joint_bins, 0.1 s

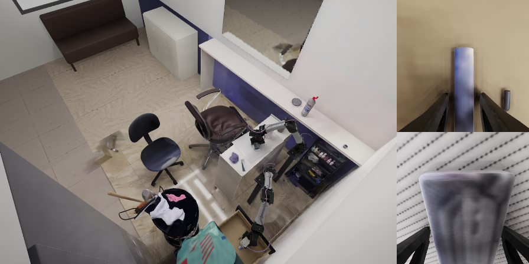R joints 44 125 88 -53 0 75, 291 56 292, 1 1 -100, -52 -86 -2, 80. L joints 122 159 119 -26 13 25, -285 751 182, -3 46 -89, 100 8 0, 35. Camera -263 1209 2139, 45 -35 -82, -61 -79 0

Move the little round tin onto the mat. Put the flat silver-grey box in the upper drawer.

128 125 133 120 128 128 231 128 122 128 123 128 128 100
